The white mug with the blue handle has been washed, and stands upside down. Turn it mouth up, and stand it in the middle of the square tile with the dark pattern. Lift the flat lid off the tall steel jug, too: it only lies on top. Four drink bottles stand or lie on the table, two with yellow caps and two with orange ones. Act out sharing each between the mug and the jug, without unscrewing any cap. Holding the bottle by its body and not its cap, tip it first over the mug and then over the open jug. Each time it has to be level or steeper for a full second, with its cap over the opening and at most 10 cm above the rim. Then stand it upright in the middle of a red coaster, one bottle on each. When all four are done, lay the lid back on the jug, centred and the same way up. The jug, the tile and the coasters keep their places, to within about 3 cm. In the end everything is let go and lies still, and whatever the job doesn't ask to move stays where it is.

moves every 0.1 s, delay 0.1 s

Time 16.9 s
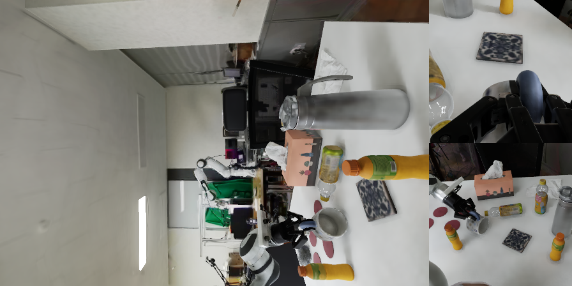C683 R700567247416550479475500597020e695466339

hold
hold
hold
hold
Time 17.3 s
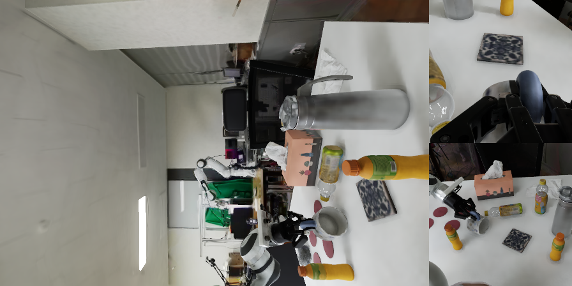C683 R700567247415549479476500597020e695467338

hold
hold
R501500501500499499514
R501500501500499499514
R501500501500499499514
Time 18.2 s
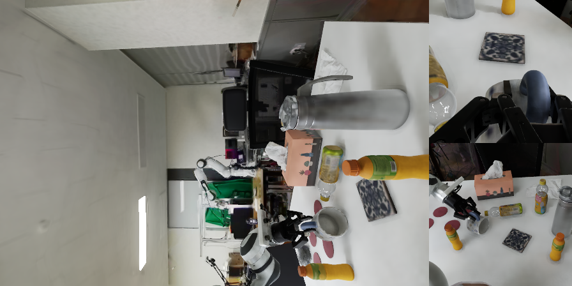C683 R700567246416549478475500597034e695467338

R498499503
R498499503
R498499502
R499499502
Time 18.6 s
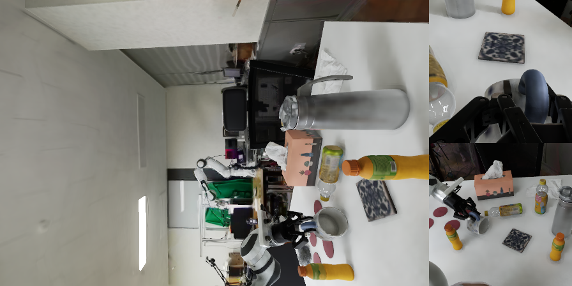C683 R700567246416549478475500597034e695467339

R500496501502501495500
R501494501503500491500
R502493502505501484500
R503492505507501478500
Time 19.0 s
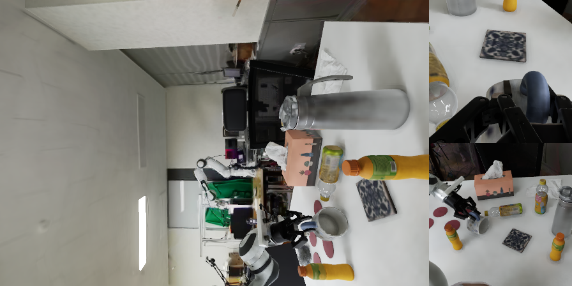C683 R700567246418553477474501597034e694463339

R503493508509502474500
R502493509509502473500
R502494511510502473500
R503496510510502472500
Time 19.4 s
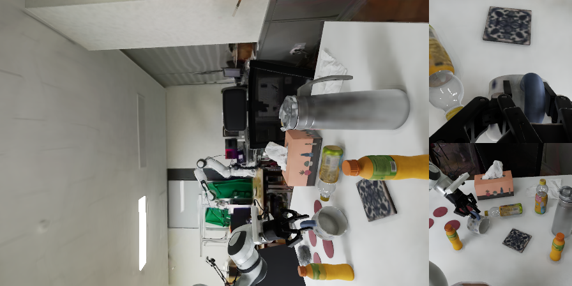C683 R701566245431570480474502596034e691451339

R504497509510502472500
R506498507510502471500
R507498506510501471500
R509497505510501471500
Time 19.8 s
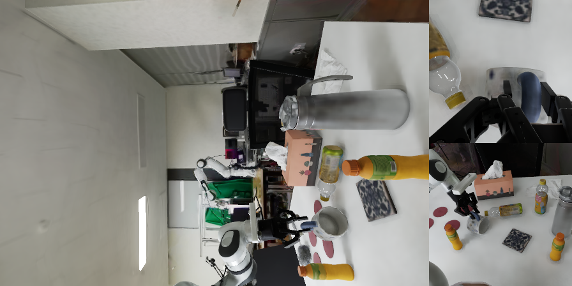C683 R702565247455588487474501597034e682435337

R509496504510501471500
R510495503509502471500
R510494501509502472500
R510494500508501472500
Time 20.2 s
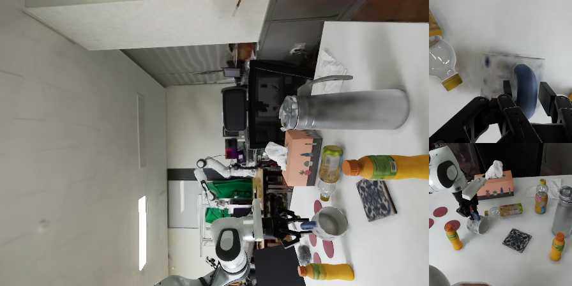C683 R703566249482598495474500597034e673425330

R510495499508501472500
R510495498508501472500
R509496496508501472500
R510496495508501472500
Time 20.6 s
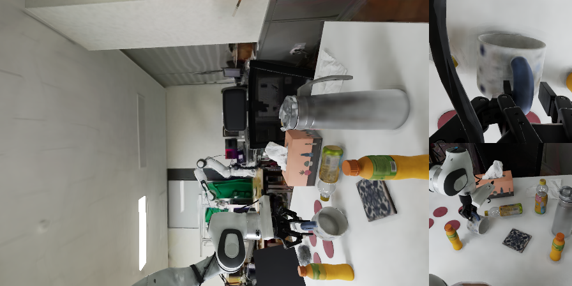C683 R705567250509600503474500597034e663420321

R510496494507501472500
R511497493507502472500
R512499493507502472500
R514500494508501471500
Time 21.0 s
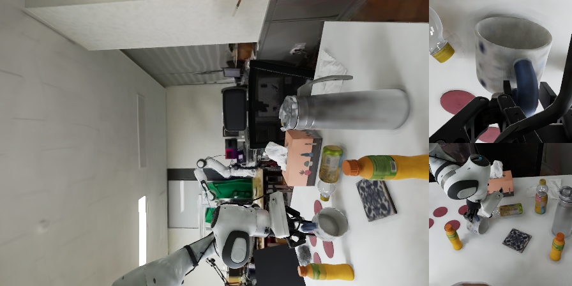C683 R705568251535593509474500597034e653419312

R515501493508501475500
R515505490507501479500
R515505489505502485500
R517504488503502490500
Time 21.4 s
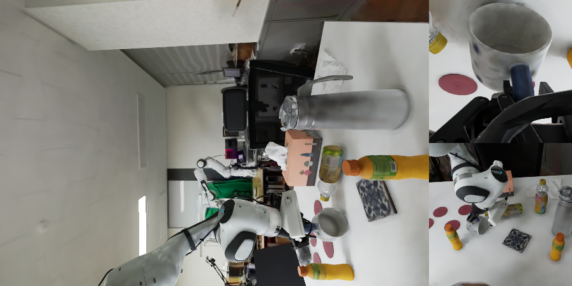C683 R704568253553584515474500596034e647420306

R518503486502502492500
R519501485501502493500
R517501485501502494500
R515501484501502494500
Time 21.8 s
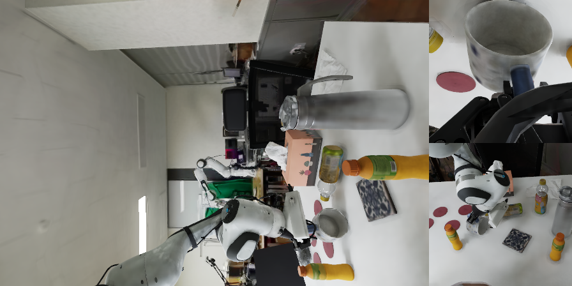C683 R705569253555582516474499596034e646421305

R513501484501502495500
R509501486501501496500
R506501490
R503500495
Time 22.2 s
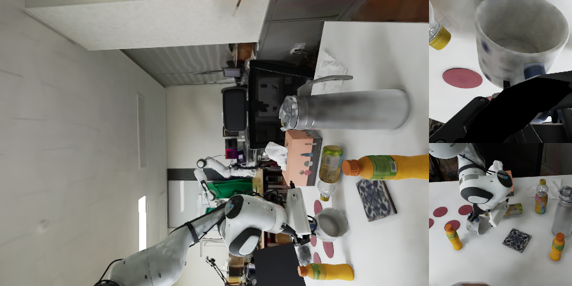C683 R708569251559579516475499597034e646423303

R502498499
R501498502
R500497503
R498497503
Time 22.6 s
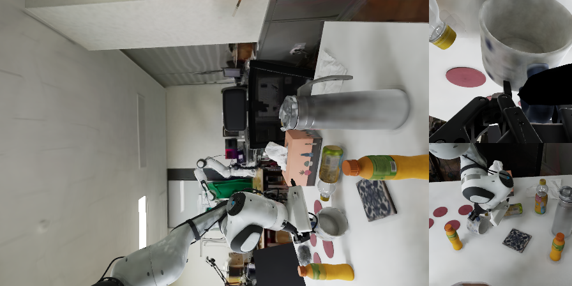C683 R709570249560578516475499597034e646424301

R498498502
R498498502
R498498502
R498498502
R498498502
R498498502
R498498502
R498498502
R498498502
R498498502
R498498502
R498498501
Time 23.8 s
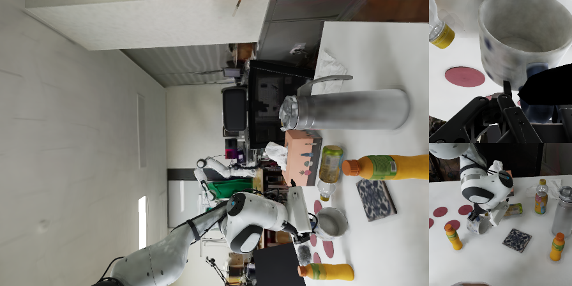C683 R709570249560578516475499597034e646424301

R498498500
hold
hold
hold
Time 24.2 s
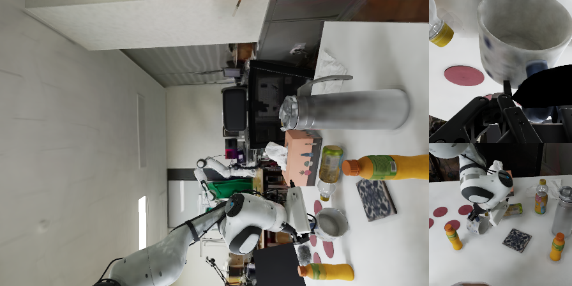C683 R709569250560579516475499597034e646423302

hold
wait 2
R500501500500500500467
R500501500500500500467
R500501500500500500469
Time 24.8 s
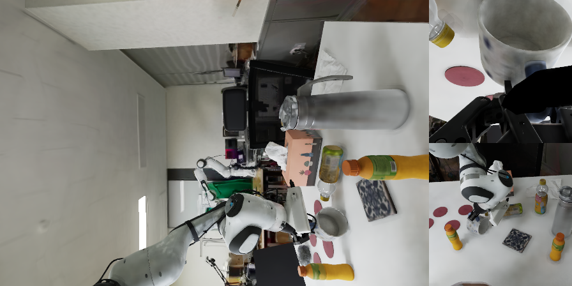C683 R709569249560579516475500597026e646423302

R500502500500500500480
R501501500500500500480
R501501500500500500480
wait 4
R499490500
R498479501500500502490
R491465502501502509490
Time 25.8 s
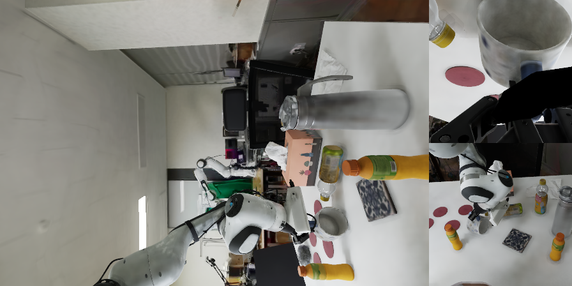C683 R709569249560579515475500597020e646423302

R485452503501504516490
R479447503500505521490
R475447505499506523490
R469455504499507524490
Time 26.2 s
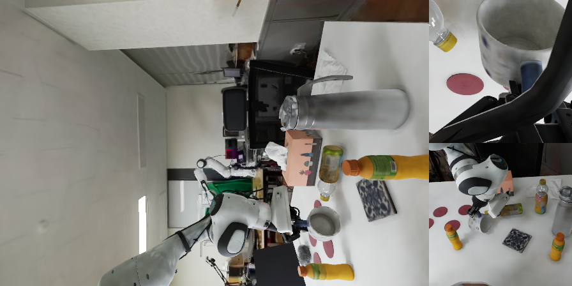C683 R704561249545588516478494597020e646417310

R464464502500507525490
R460474496500507525490
R460481492501507525490
R461487487501508525490
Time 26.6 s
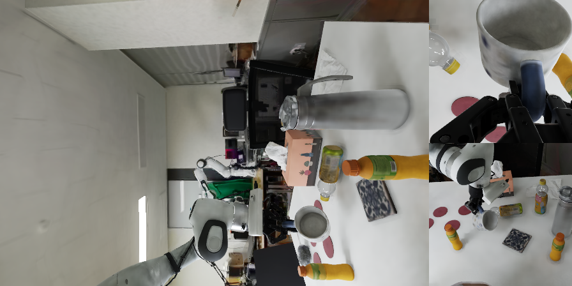C683 R694552249520597512486490599020e644410319

R463491482501508525490
R467496477501508526490
R470501472501507527490
R472510468501507528490
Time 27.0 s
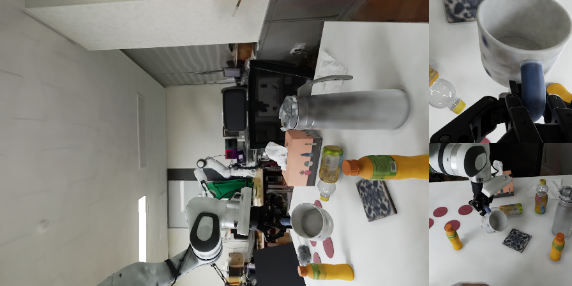C683 R684550247498599512496488599020e645410321

R474517465500507529490
R476523465500507530490
R477525465500506530490
R479527467499506531490
